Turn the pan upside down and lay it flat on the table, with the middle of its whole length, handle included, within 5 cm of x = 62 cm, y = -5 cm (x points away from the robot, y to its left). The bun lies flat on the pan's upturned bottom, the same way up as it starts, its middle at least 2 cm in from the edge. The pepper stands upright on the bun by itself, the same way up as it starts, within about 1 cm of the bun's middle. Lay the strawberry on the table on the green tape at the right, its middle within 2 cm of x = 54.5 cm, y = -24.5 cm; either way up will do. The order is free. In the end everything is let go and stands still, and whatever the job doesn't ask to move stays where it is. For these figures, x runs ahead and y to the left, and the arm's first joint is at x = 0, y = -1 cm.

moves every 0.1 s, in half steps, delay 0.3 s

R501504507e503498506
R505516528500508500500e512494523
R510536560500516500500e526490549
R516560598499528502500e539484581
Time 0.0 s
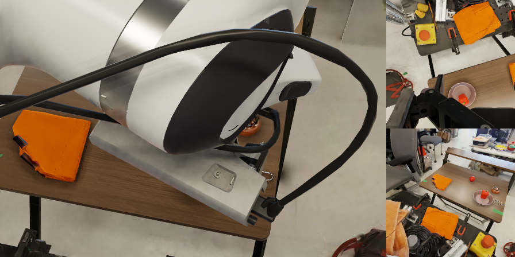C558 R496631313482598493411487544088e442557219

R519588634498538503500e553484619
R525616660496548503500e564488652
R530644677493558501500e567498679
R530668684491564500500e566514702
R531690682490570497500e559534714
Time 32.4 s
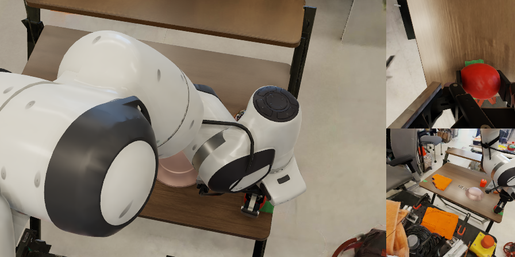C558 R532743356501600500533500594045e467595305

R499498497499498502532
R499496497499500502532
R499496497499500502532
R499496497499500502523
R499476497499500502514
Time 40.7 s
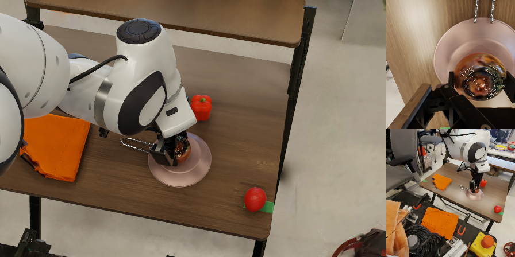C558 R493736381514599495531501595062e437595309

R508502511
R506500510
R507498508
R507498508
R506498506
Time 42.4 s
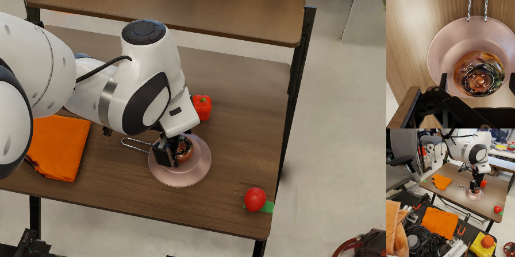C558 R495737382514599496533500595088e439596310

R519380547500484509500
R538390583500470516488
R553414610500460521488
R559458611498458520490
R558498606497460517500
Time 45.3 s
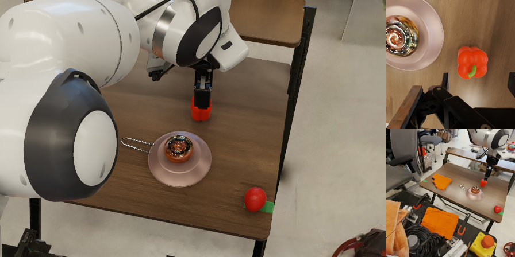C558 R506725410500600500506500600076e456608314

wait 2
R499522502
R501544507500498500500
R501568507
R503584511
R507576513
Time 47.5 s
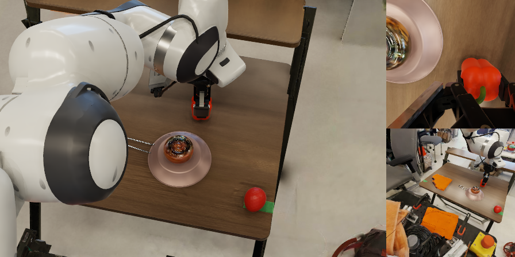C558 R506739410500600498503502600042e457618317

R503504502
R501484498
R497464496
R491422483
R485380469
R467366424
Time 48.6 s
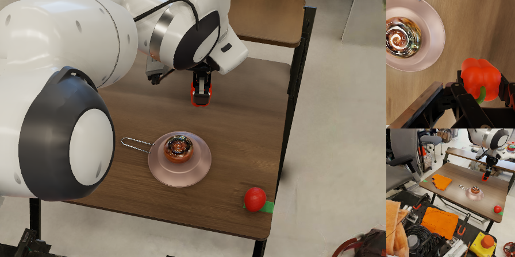C558 R504723408499600503504497600042e455604312

R461512382
R479514422
R494508458
R503506483
R504504497
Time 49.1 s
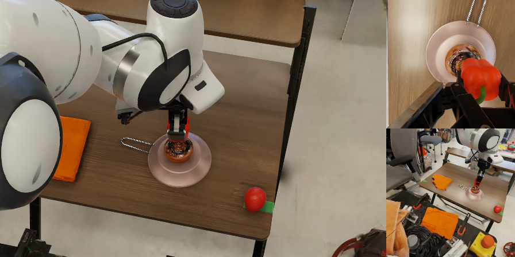C558 R493724384499600500504500600042e448586303

R504506505
R504506505
R506504506
R506502506
R506500506
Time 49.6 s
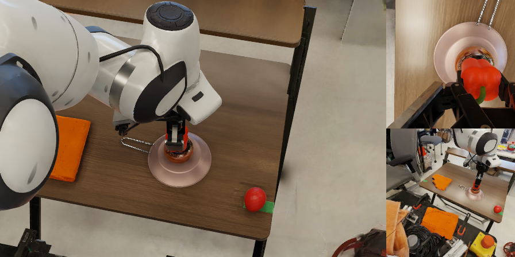C558 R493726382500600500503500600042e447586303

R506498506
R506498506
R506496506
R504498505
R505498503
R504500500
R504500500
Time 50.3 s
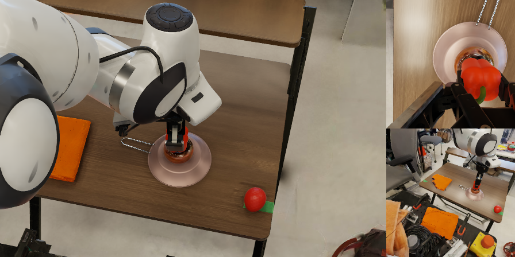C558 R493726383500600500503500600042e447586303

R504500500
R504498500
R504498500
R504498500
R504498500
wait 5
R501500498498500499534
R501500498498500499534
R500498500498500499534
R498498499498500499525
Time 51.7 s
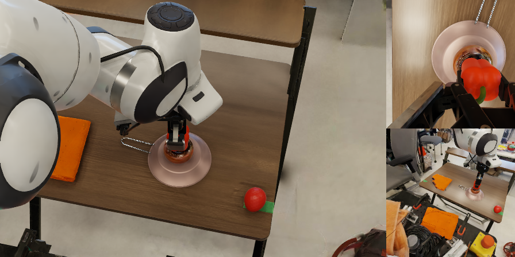C558 R493726383500600500504500600042e447586303

R498480499498500499516
R497464496497500501506
R497430496
R493400492
R488384489
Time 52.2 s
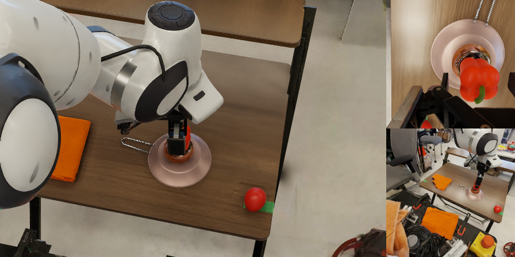C558 R494725384500600501504499600076e447586303

R485380485
R484402480
R484426475
R485456473496504500500
R486478472494504499500
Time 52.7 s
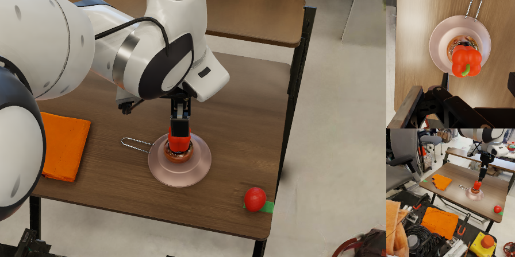C558 R495711386500600502502498600076e447581298

R486490472494504499500
R488492473494504499500
R487492474494504499500
R488490477495504497500
R488490477495504497500
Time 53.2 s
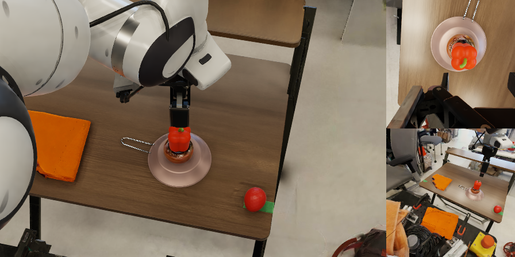C558 R495704386499600502502498600076e447577295

R488490477494504499500
R489490478496506500500
R490490476496506500500
R490490476496506500500
R489490478496504500500
R488490477496504500500
R488490477496504500500
R488490477496504500500
R488490477496504500500
R488490477496504500500
R488490480
R490490485
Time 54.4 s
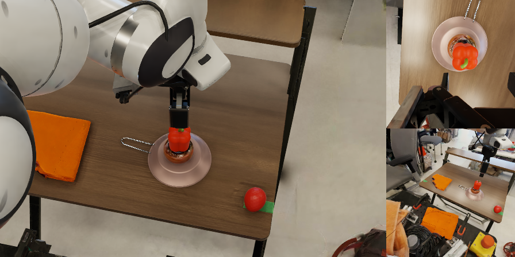C558 R495704386500600502502498600076e446577295

R493492492
R498496495
R500498496
hold
hold
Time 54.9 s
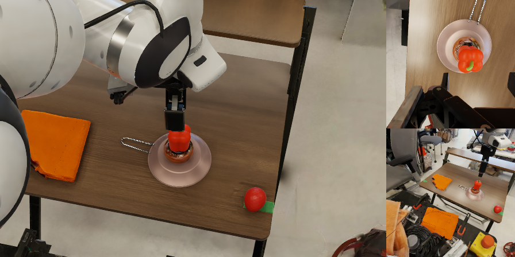C558 R493703383499600500503500600076e446575293

hold
hold
hold
hold
hold
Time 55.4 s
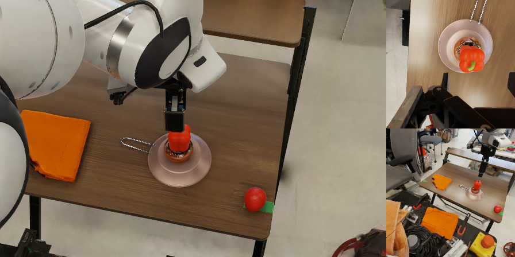C558 R493703383500600500503500600076e446575293

hold
hold
hold
hold
hold
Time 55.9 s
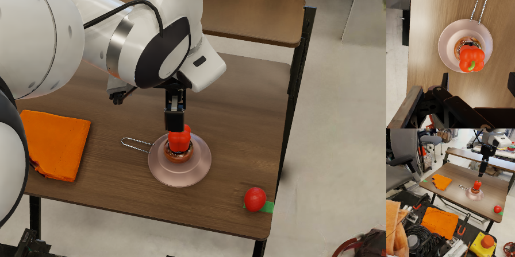C558 R493703383500600500503500600076e446575293

hold
hold
hold
hold
hold
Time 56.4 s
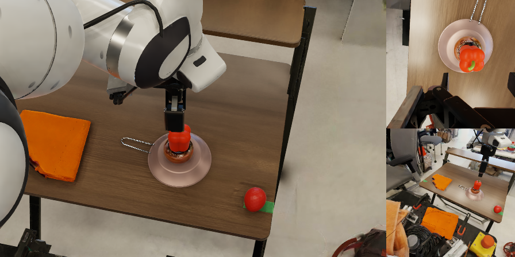C558 R493703383500600500503500600076e446575293

done
